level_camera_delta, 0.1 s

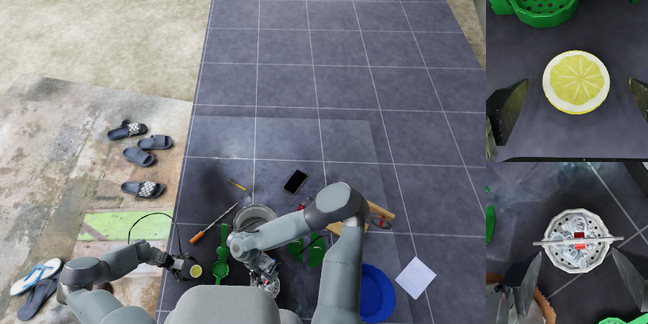R 77 1199 143, 28 94 -20, -58 0 -81, 63. L -253 1407 192, 69 70 -17, -23 0 -97, 84. Camera 1434, -1 87 49, 100 1 0

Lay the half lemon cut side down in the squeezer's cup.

R500500500500500500501 L508509500500499500501
